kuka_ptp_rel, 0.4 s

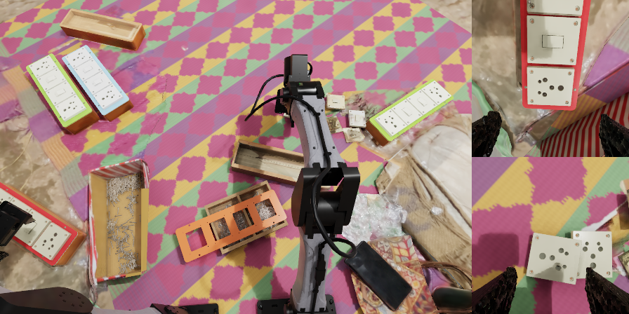R joints -3 138 123 -48 12 8, 575 -215 73, 43 -24 -87, -28 -95 12, 60. L joints 57 113 110 -78 1 -2, 221 490 162, 8 11 -99, 86 -52 1, 84. Camera 145 -1 764, 36 -3 -93, -7 -100 0

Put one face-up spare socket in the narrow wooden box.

R: PTP_REL {A1 -0.03, A2 0.28, A3 0.57, A4 -0.52, A5 0.14, A6 0.05}
R: GRIP(60.0)
L: GRIP(83.9)
